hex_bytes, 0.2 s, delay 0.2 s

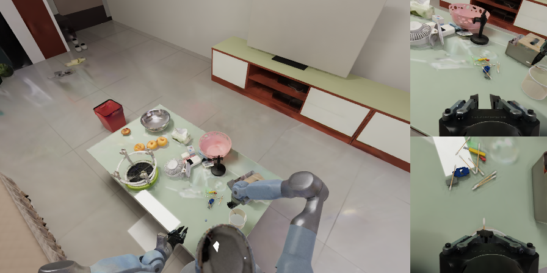R 150 1274 600, -8 99 14, 86 0 50, 1. L -122 1213 458, 38 58 72, 92 -19 -34, 22. Camera 1387, -1 73 69, 100 1 0

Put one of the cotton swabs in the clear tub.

7FA8108037FF7FA808FFF800800800800800800C84
